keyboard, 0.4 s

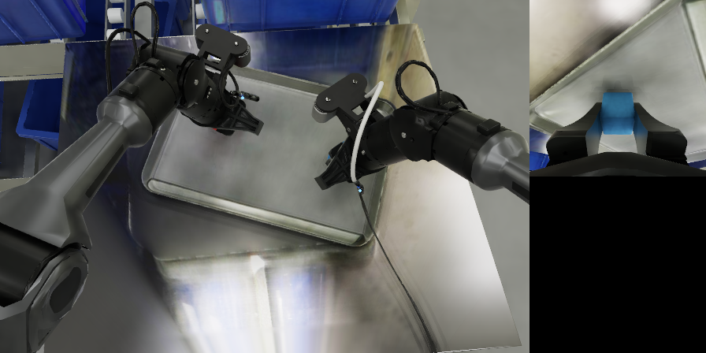R 123 618 307, -23 93 28, -80 -1 -60, 32. L -67 617 382, 18 93 33, -88 0 47, 38. Camera 653, 0 91 41, 100 0 0

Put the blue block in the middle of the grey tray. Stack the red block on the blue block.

R> d4 r29 s1 x4 L> r28 s5 x4
